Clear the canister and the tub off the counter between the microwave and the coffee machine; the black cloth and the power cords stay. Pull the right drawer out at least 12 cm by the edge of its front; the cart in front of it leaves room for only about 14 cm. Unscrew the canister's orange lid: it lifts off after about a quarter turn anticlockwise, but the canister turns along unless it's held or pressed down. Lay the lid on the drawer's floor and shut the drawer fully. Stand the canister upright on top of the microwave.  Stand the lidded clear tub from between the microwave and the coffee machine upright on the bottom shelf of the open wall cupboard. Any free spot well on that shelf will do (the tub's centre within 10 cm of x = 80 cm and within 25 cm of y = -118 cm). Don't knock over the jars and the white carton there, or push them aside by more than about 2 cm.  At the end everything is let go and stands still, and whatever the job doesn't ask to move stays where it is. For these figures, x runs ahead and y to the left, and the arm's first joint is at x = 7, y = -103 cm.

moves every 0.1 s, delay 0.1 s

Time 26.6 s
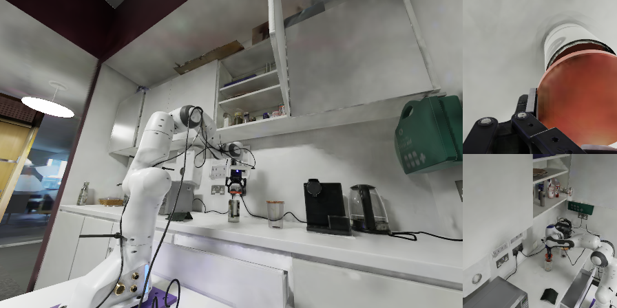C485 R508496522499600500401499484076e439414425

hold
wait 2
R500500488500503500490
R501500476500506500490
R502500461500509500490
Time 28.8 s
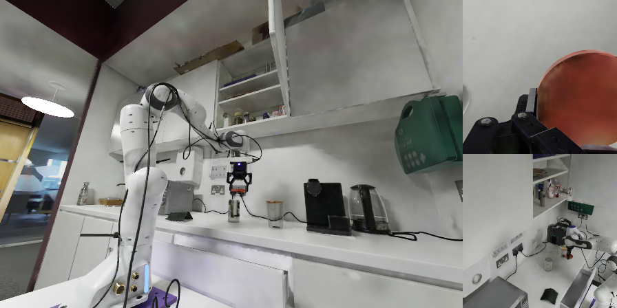C485 R511495470497600497403498522076e419409400

R503504458503513497490
R502503468503511497490
R502503466503511497490
R501503464502512497490
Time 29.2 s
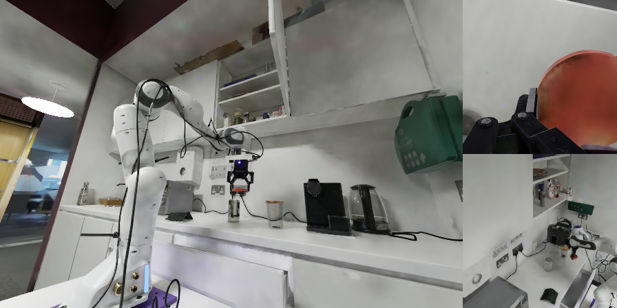C485 R512495458497600498405498531076e414410395

R502504458502514497490
R501504468502511497490
R501504467502511498490
R501504464502512498490
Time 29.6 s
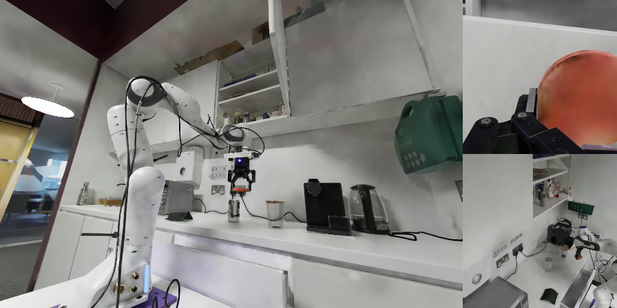C485 R513495447498600498408499540076e410411392

R502504458502514498490
R501504468502511498490
R499510468502513499490
R499516467502515499490
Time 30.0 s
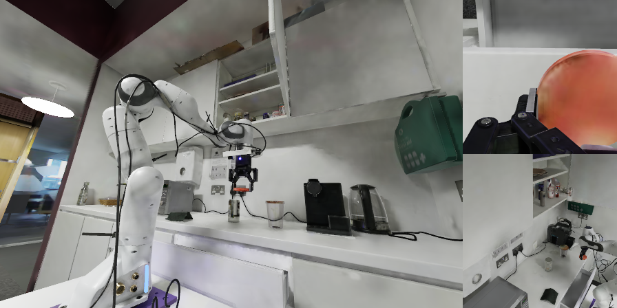C485 R514495435498600498413499549076e406411390

R500521462502517499490
R501517472502513499490
R503525480502514498490
R504534485502516498490
